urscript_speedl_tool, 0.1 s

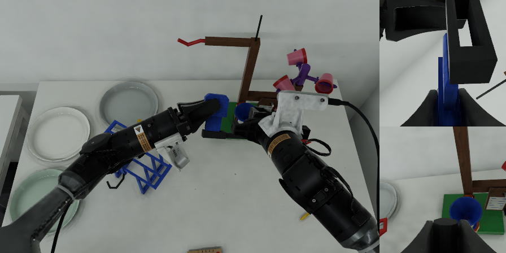R 135 575 355, -14 55 82, 98 20 3, 16. L 40 543 356, 91 -15 39, -17 72 68, 12. Camera 912, 0 87 50, 100 0 0

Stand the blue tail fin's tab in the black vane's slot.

speedl(in_tool([0.000, 0.000, 0.000, 0.00, 0.00, 0.00]), a=5) # right
rq_move(253) # right
speedl(in_tool([0.000, 0.000, 0.000, 0.00, 0.00, 0.00]), a=5) # left
rq_move(253) # left
